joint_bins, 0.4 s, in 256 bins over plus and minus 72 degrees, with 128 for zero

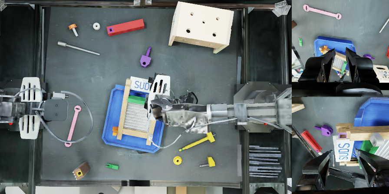R joints 3 11 10 -28 61 -156, 64 -27 131, 40 18 -90, -91 17 -38, 52. L joints -3 -36 31 1 81 -4, -6 250 250, 0 -25 -97, 100 0 1, 20. Camera -4 -1 859, 5 -2 -100, 1 -100 2

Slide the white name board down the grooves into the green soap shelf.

118 127 122 131 130 115 217 128 128 128 128 128 128 84
